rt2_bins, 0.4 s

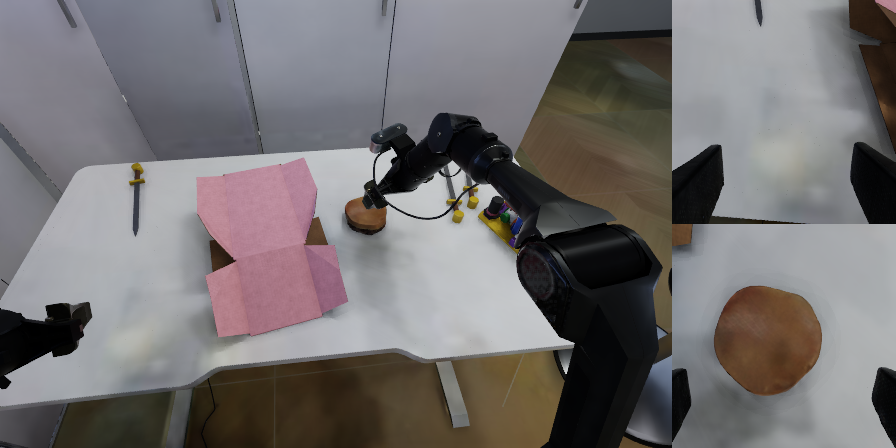R 492 -150 114, 40 28 -87, 55 -84 -2, 99. L 197 325 216, 71 9 -70, 12 -99 -1, 70. Camera -15 -10 607, 65 -5 -76, -7 -100 0

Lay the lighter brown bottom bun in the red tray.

0 128 134 126 128 126 130 0 128 128 128 128 128 128 75
